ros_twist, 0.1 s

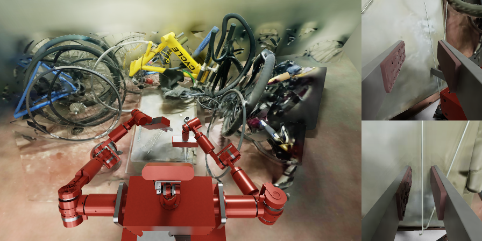R 459 -62 15, 5 -1 -100, -1 -100 1, 20. L 547 48 132, 16 -55 -82, -19 -83 52, 34. Camera -190 -42 1325, 56 1 -83, 1 -100 0

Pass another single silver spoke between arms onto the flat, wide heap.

right_twist: {linear: {x: 0.005, y: 0.004, z: 0.000}, angular: {x: 0.00, y: 0.00, z: 0.00}}
right_gripper: {position: 0.020}
left_twist: {linear: {x: 0.000, y: 0.000, z: 0.000}, angular: {x: 0.00, y: 0.00, z: 0.00}}
left_gripper: {position: 0.034}
